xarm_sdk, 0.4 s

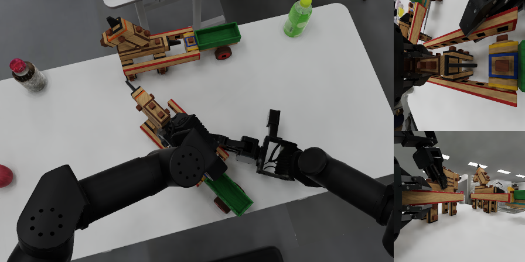R 472 -55 77, 50 87 0, 1 -1 -100, 31. L 523 52 121, 43 26 -86, -50 86 0, 31. Camera 239 46 1045, 27 -7 -96, -25 -97 0
right.set_servo_cartesian([472.3, -54.7, 77.5, -90.1, -0.7, -29.7])
right.set_gripper_position(250)
left.set_servo_cartesian([522.9, 52.1, 121.3, 179.8, 30.2, -149.9])
left.set_gripper_position(250)

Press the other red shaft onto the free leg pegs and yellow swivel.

right.set_servo_cartesian([469.9, -49.9, 79.7, -90.0, -0.6, -29.6])
right.set_gripper_position(0)
left.set_servo_cartesian([522.8, 52.3, 121.3, 179.8, 30.2, -149.9])
left.set_gripper_position(0)
